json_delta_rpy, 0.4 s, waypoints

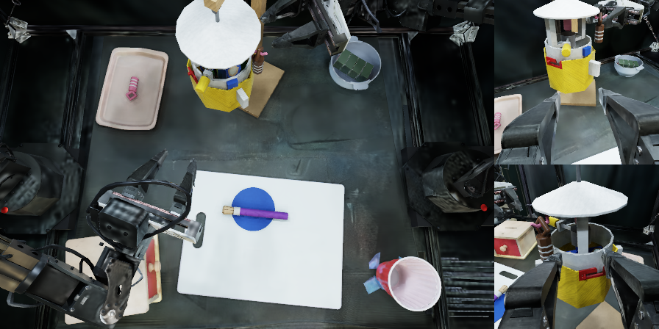R 231 -50 270, -34 94 -2, 94 34 0, 41. L 4 105 257, 93 -35 -12, -36 -93 1, 40. Camera -117 2 721, 24 -2 -97, -1 -100 1

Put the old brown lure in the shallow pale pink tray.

{"right": {"position": {"x": 0.1, "y": 4.3, "z": 6.2}, "rotation": {"roll": 0.6, "pitch": 0.1, "yaw": 0.3}, "grip": 0.60}, "left": {"grip": 0.59}}
